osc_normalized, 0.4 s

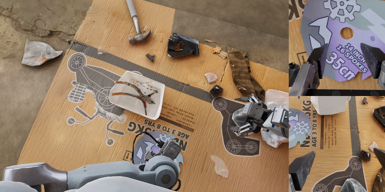R 436 -178 245, 23 61 -76, 97 -11 21, 89. L 255 18 59, 25 8 -96, -30 -94 -16, 49. Camera 97 22 1197, 32 9 -94, 26 -97 0

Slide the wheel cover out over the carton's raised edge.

[-0.045, -0.508, 0.094, 0.000, -0.009, -0.009, -1.00, -0.066, -0.463, -0.160, 0.023, 0.010, 0.019, 0.01]
